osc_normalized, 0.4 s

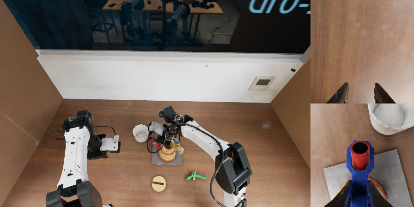R 363 59 129, 10 45 -89, 96 -29 -4, 15. L 246 299 204, 3 -21 -98, -99 -11 -1, 26. Camera -45 70 889, 66 1 -75, 3 -100 1

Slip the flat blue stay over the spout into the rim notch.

[-0.004, -0.002, -0.003, -0.014, 0.003, 0.007, 1.00, 0.000, 0.000, 0.000, 0.000, 0.000, 0.000, 0.43]
